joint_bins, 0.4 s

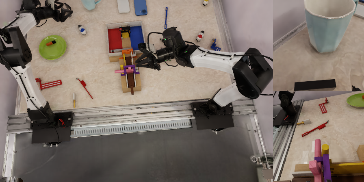R joints 42 88 45 10 -49 -15, 205 -45 157, -9 93 -35, 98 3 -18, 18. L joints 3 134 101 -9 43 30, 593 320 83, 58 -65 -50, -73 -68 3, 73. Camera -143 -11 912, 28 -2 -96, -8 -100 0

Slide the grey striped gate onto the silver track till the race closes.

128 128 128 128 128 128 45 127 130 130 128 126 129 200
